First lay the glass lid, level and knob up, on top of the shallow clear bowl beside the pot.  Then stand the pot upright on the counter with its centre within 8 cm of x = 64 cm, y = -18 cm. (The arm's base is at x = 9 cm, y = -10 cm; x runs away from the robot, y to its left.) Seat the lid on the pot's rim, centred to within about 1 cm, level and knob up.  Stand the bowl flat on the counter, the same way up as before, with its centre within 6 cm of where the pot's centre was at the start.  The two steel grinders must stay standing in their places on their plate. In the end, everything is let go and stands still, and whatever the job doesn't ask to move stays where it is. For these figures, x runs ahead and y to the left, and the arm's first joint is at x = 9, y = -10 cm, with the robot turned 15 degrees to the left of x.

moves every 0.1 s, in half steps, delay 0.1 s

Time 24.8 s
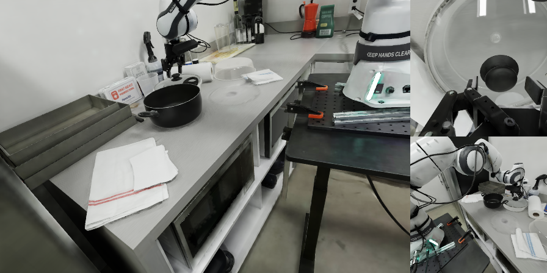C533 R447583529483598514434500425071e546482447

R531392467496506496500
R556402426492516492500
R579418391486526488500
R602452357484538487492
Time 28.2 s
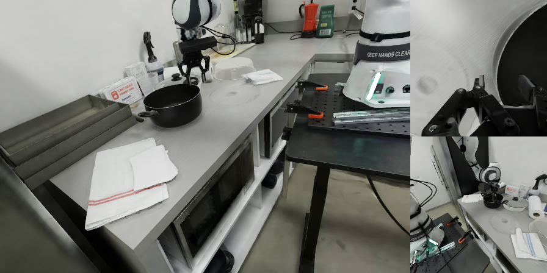C533 R479580473498600499404498472054e556440424

R504496502
R504496502
R504496502
R504496500
R504496500
R504496500
R502496500
R502496500
R504508498
R506520498
R506540498
R504556498
R500568500
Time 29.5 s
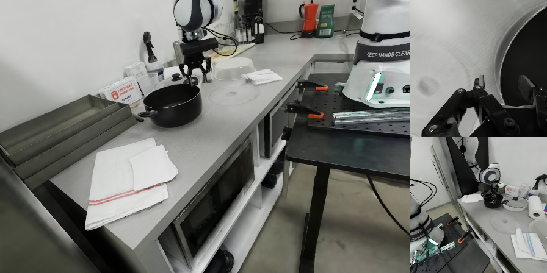C533 R480582473498600499404498472054e555441424

R496570500
R492560500
R488546500
R484534500
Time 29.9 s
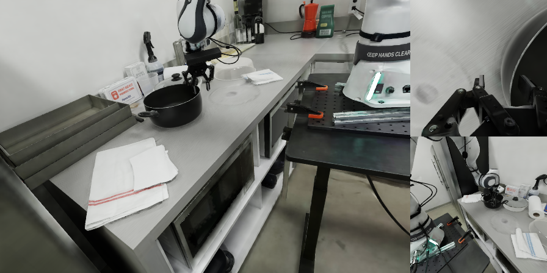C533 R482591473499600500404499472054e552445425

R480526501
R480516503498498502460
R480510503498498502460
R482506503498498502460
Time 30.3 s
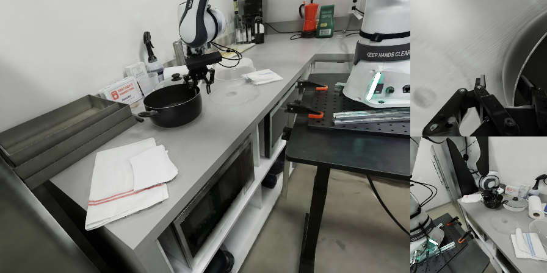C533 R482594473499600500404499472046e550447426

R482502503498498502460
R484502500498498502469
R488502500498500502478
R492502502496500500488
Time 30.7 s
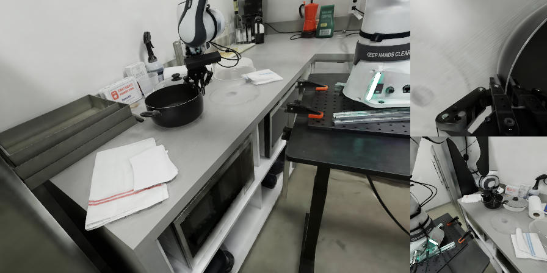C533 R481593473498600501404498472009e550447426

R492502502496500500491
R492502502496500500491
R492502502496500500491
R492502502
R492502502
R492502502
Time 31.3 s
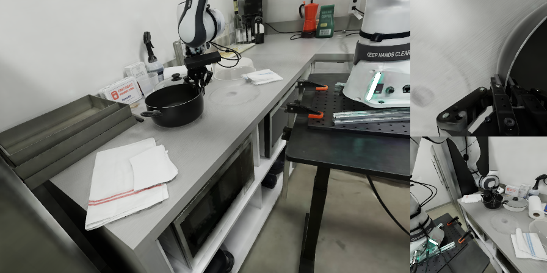C533 R481593473498600500404498473009e550447426

R492502500
R492502500
R494502500
R494502498
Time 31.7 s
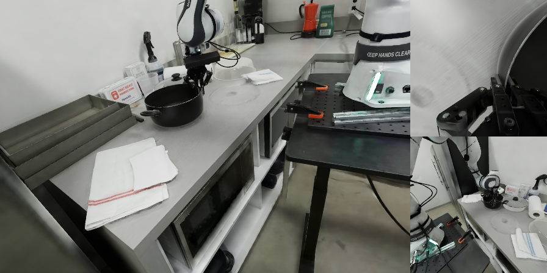C533 R481593473498600499404498473009e550447427

R496502498
R496502498
hold
hold
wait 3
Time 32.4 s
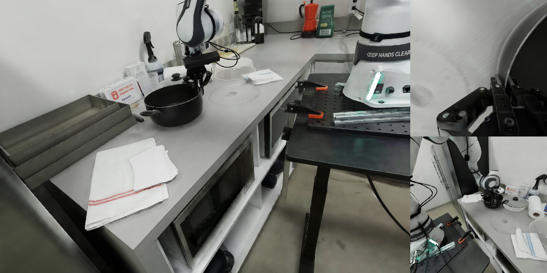C533 R480593474498600499404498473009e550448427

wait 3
R502492494
R504484490
R507470484
R509454478
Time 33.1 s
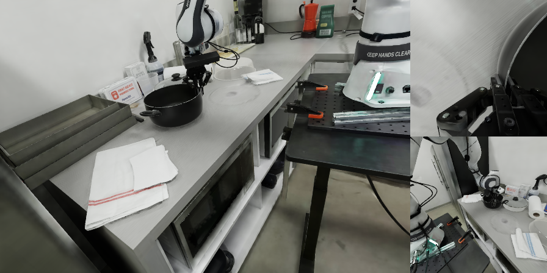C533 R480593473498600499404498472009e550447427

R515428470
R521402461
R547382465502500502491
R571368468504500502491
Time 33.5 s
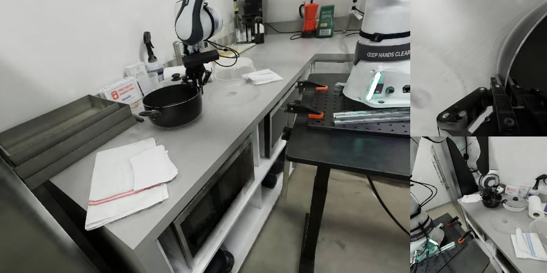C533 R480591470499600497404498471009e552445426

R618386492504498502491
R654408513504494502491
R675432539504492500491
R680446556504492502491
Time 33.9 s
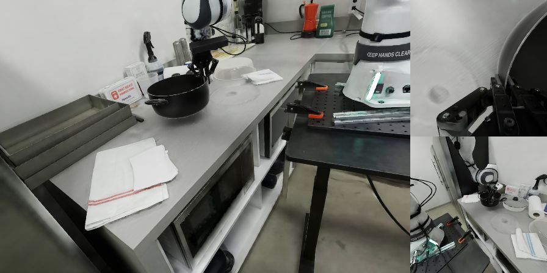C533 R495580470500600496405499468009e562435423

R668454573506492506491
R657458579508492508491
R643460588506492508491
R633460592506494508491
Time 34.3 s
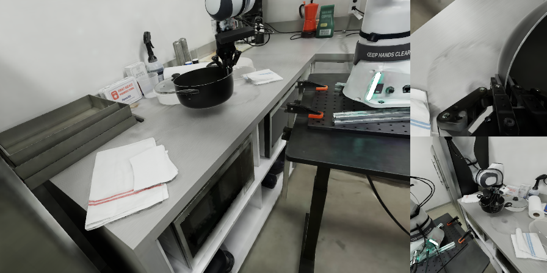C533 R516580481501600496406500465009e570430426

R619462594506494508491
R609464597506494506491
R595466585506496506491
R580468578506496506491
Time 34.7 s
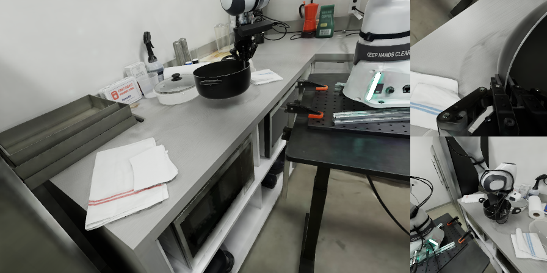C533 R535580496500600496408499462009e577430431

R558482564506498506491
R544496553506498504491
R527512537
R515522528
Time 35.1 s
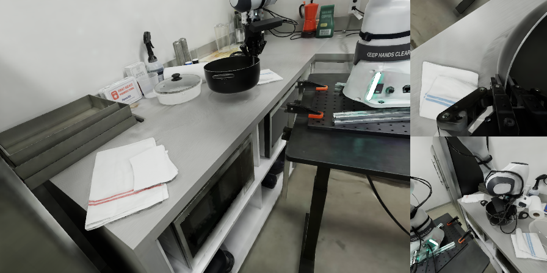C533 R546580505499600497408498460009e579431436

R505524520
R499520516506500502491
R496512514506500504491
R498504514506500504491
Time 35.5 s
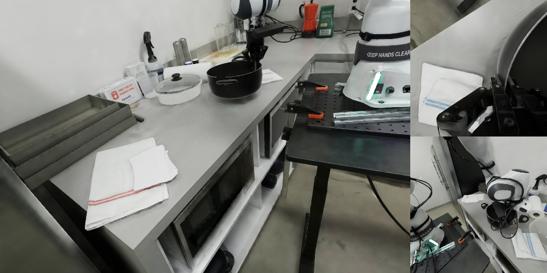C533 R547587506500600496409498459009e577434439

R498498514506500504491
R500494516506502504491
R500486516506502504491
R500482514506502504491
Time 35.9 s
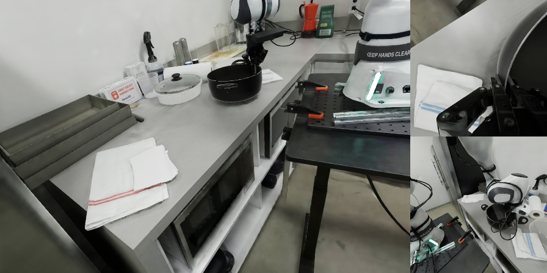C533 R546590506499600496409498459009e576436441

R500476514506502504491
R500474512506500504491
R500474512506500502491
R500474512506500502491
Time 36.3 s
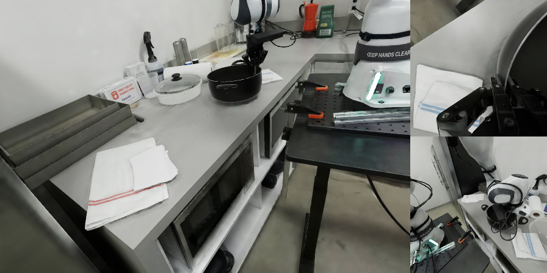C533 R546591506499600496409497459009e576437442

R500474512506502502491
R500476510506502502491
R502476510506502502491
R502476510506502502491
R502476510506502502491
R502476510506502502491
R502474510506502502491
R502476508
R504476504
